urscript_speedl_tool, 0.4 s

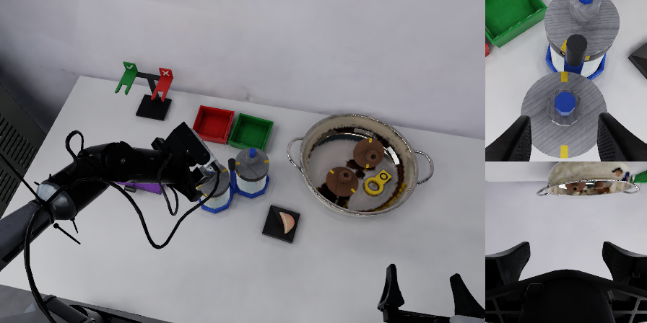R 305 611 111, 14 18 97, -99 -2 15, 100. L -86 626 322, 50 79 35, 58 -1 -81, 39. Camera 796, 0 88 48, 100 0 0

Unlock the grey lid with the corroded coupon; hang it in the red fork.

speedl(in_tool([0.000, 0.000, 0.000, 0.00, 0.00, 0.00]), a=5) # right
rq_move(0) # right
speedl(in_tool([0.001, 0.001, 0.073, 0.00, 0.00, 0.04]), a=5) # left
rq_move(156) # left
